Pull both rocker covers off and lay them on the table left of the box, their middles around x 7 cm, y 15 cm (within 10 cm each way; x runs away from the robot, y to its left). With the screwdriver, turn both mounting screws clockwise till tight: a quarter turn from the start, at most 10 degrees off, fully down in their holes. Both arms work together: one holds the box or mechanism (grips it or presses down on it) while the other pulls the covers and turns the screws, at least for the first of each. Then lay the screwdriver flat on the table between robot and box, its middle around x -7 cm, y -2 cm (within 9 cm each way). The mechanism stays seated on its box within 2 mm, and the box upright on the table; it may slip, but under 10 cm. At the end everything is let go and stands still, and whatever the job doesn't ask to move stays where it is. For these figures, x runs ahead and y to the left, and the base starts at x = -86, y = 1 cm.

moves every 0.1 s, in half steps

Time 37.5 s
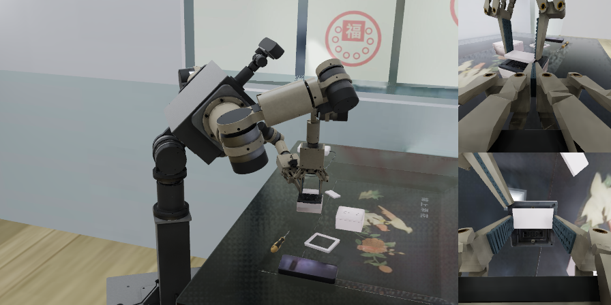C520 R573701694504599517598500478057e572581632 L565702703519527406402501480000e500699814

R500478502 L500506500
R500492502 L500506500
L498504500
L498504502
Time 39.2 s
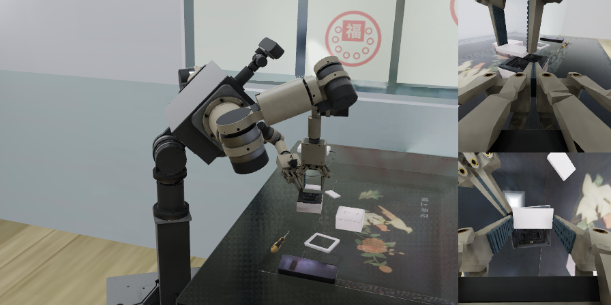C520 R575698696506598516595500468057e571579633 L565702703519527406402500480000e500699814

R518498514500524500490 L500506500
R521502515500532500490 L500504502
R521506515500534500490 L500504502
R521506515500532500490 L500506500
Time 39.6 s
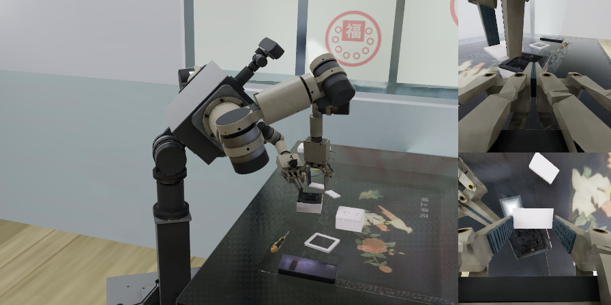C520 R579698699509598515586499449057e569579637 L565702703519527406402500481000e500699814

R513504507500518500490 L498506500
R513508507500518500490 L498504502
R518510512500530502490 L500504502
R511506506500518502490 L500506500
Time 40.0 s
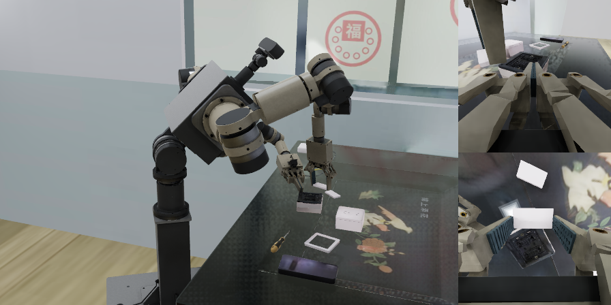C520 R583699701512599513575500434057e568579642 L565702703519527406402501481000e500699814

R511510506500516500490 L500506500
R516516512500528500490 L500504500
R511512508500520500490 L498504502
R511514506500516500490 L498506502
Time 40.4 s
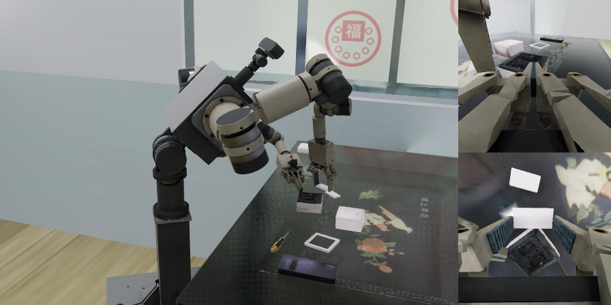C520 R585701703513598511565500424057e567580646 L565702703519527406402501480000e500699814

R515520507500524500490 L500506500
R511518506500522500490 L500504500
R509520506500514500490 L500504500
R509526506500512502490 L500506500
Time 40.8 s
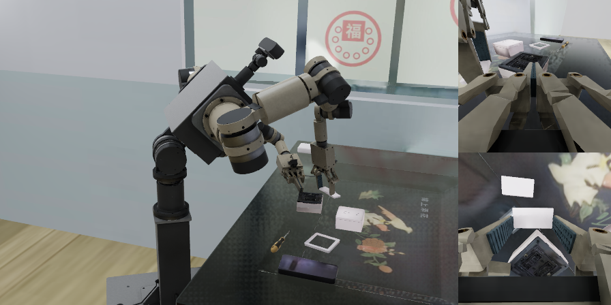C520 R588705704515598509553500415057e567583650 L565702703519527406402500481000e500699814

R507528506500512502490 L498506502
R507526506500510500490 L498504502
R507520504500508500490 L500504500
R504522501 L500506500
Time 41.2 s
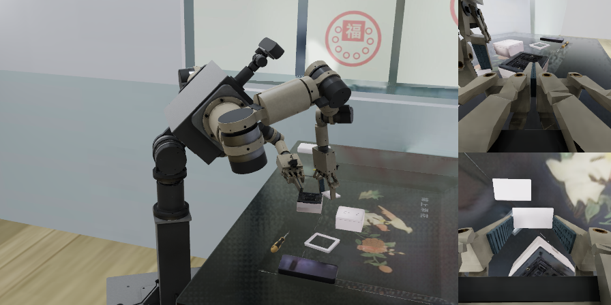C520 R590711706516598508546500411057e568587654 L565702703519527406402500481000e500699814

R502526500 L498506500
R500520500 L498504502
R498514500 L500504502
R500508500500502500514 L500506500
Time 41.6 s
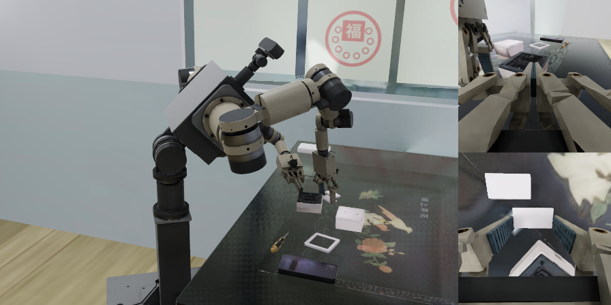C520 R591714706516598508545500411058e569590655 L565702703519527406402500481000e500699814

R500502500500502500513 L500506500
R500502500500500500509 L500504500
L498504502
L498506502
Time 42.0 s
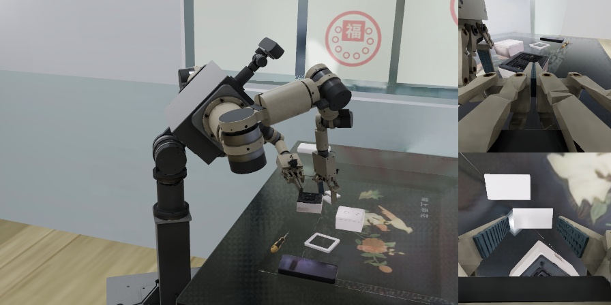C520 R591714706516598508545500411068e569589655 L565702703519527406402501480000e500699814

L500506500
L500504500
R498490500 L498504500
R498478500 L498506500
R500486502 L500506502
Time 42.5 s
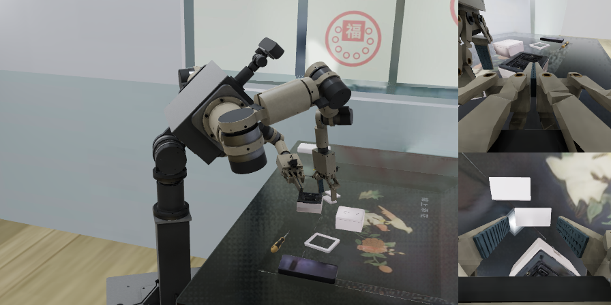C520 R590712706516598508545500411068e568588654 L565702703519527406402500480000e500699814

R500486502 L500504502
R500476500 L500504500
R502474500 L500506500
R500474500 L500506500
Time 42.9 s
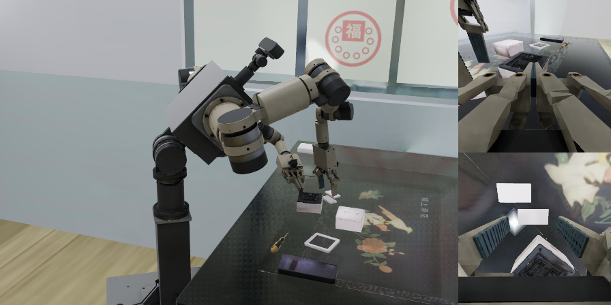C520 R591706706516598507545500411068e567585653 L565702703519527406402500481000e500699814

R500474500 L498504502
R500476502 L498504502
R500476502 L500506500
R500484500 L500506500
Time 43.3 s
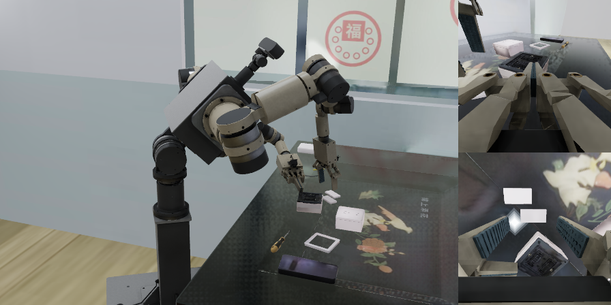C520 R590701706516598508545500411068e566582651 L565702703519527406402500480000e500699814

R500496500 L500504500
L500504500
L498506502
L498506502
L500504500
L500504500
L500506500
L500506500
L498504502
L498504502
L500506500
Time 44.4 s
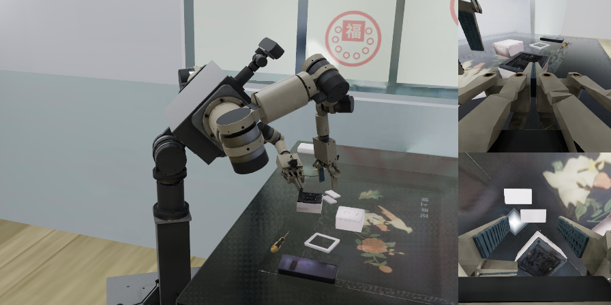C520 R590700706516598508545500411068e566581651 L565702703519527406402501480000e500699814

L500506500
L498504500
R502500492500504502500e505502495 L498504502
R506494471501518506500e511498478 L500506502
R510486445499536512500e515492456 L500506500
R511480420500550518500e518490436 L500504500
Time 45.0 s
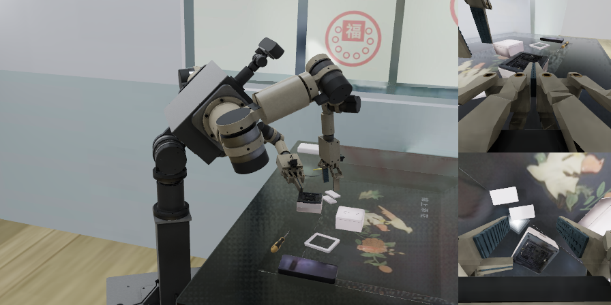C520 R592698697510599505527502404068e568580643 L565702703519527406402500480000e500699814

R506474405501562523500e518486414 L500504500
R496466393501572527500e513486399 L500506500
R482458390502578529500e506488383 L498506500
R470454391503582533500e497492371 L498504500
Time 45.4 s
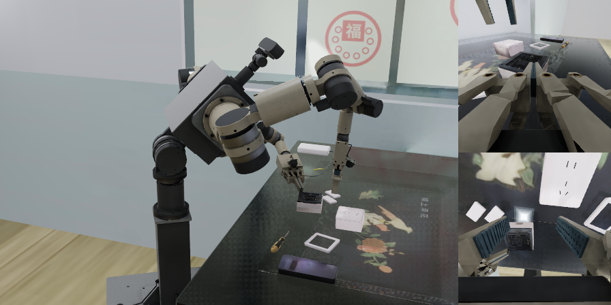C520 R589689673490599505469502405068e570577620 L565702703519527406402500480000e500699814

R456448401506582538500e485498366 L500504500
R445442413508580540500e475502366 L500506500
R440440426507576542500e464510370 L498506500
R437438440507570544500e458518379 L498504502
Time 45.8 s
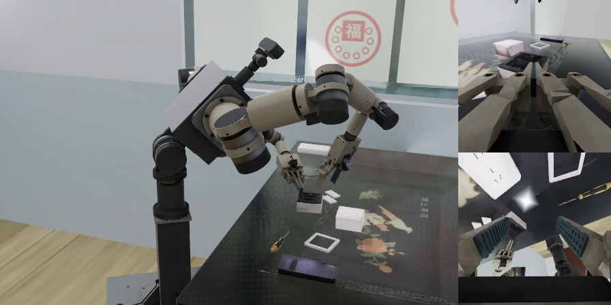C520 R577678656469593520426490434068e565577595 L565702703519527406402500480000e500699814

R437436452509562543500e450522389 L500504502
R441438461510552539500e447522403 L500506500
R449444469509542537500e449524420 L500506500
R460454477508534530500e458524438 L500504500
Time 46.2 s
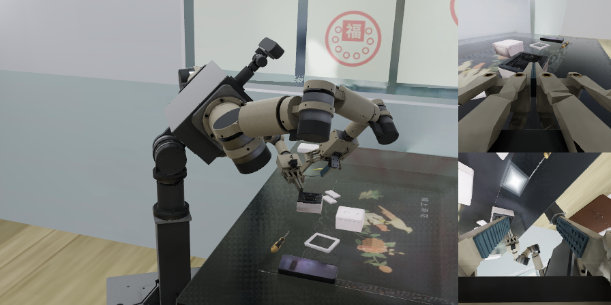C520 R563664647454578542412467466068e554582573 L565702703519527406402500481000e500699814

R470466486508524520500e465518454 L498504500
R484480490504512511500e479512475 L498506500
R495494497501504504500e495504493 L500506502
L500504502
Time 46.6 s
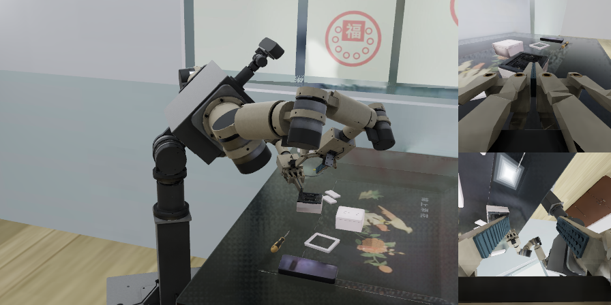C520 R559659645452572550412459475068e548585567 L565702703519527406402500481000e500699814

L498504500
L498506500
L500506500
L500504502
L500504502
L500506500
L500506500
L498504502
L498504502
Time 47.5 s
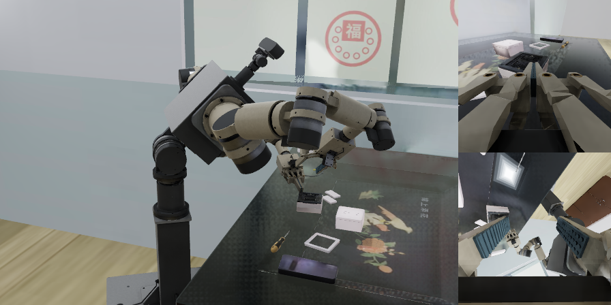C520 R559659645452572550412459475068e548585567 L565702703519527406402501481000e500699814

L500506500
L500506500
L500504500
R494504499499502506500e506504501 L500504500
